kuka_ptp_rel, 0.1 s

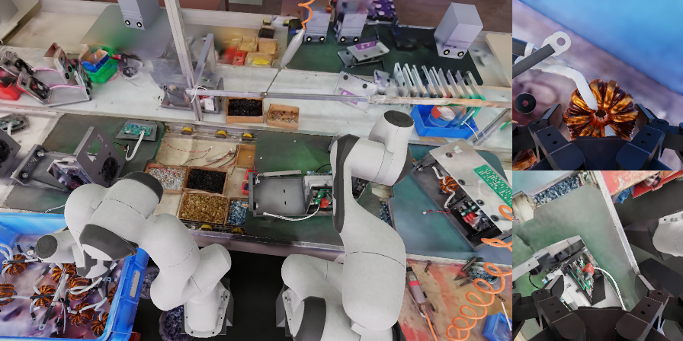R joints -13 -46 -7 -139 -6 93 56, 279 -331 370, -1 -2 -100, -87 49 0, 85. L joints 35 11 38 -144 -48 157 41, 134 675 36, 23 13 -97, 49 -87 0, 85. Camera -193 14 1195, 54 0 -84, 2 -100 1

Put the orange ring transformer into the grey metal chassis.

L: PTP_REL {A1 0.02, A2 0.01, A3 0.02, A4 0.01, A5 0.05, A6 -0.02, A7 -0.01}
